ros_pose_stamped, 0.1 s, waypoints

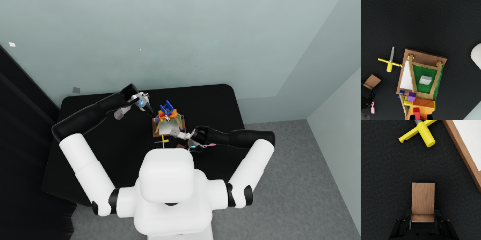R 359 -79 20, 14 24 -96, 89 -46 1, 40. L 520 102 213, 13 -33 -94, 93 37 -1, 22. Camera -132 -21 1238, 50 -3 -87, -6 -100 0
right_pose: {position: {x: 0.3586, y: -0.0788, z: 0.0202}, orientation: {x: -0.845, y: -0.515, z: -0.122, w: 0.069}}
right_gripper: {position: 0.0400}
left_pose: {position: {x: 0.5205, y: 0.1016, z: 0.2131}, orientation: {x: 0.552, y: 0.814, z: -0.103, w: 0.148}}
left_gripper: {position: 0.0219}

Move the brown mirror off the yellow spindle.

right_pose: {position: {x: 0.3578, y: -0.0784, z: 0.0191}, orientation: {x: -0.845, y: -0.516, z: -0.121, w: 0.069}}
right_gripper: {position: 0.0525}
left_pose: {position: {x: 0.5207, y: 0.1018, z: 0.2132}, orientation: {x: 0.555, y: 0.812, z: -0.103, w: 0.149}}
left_gripper: {position: 0.0215}
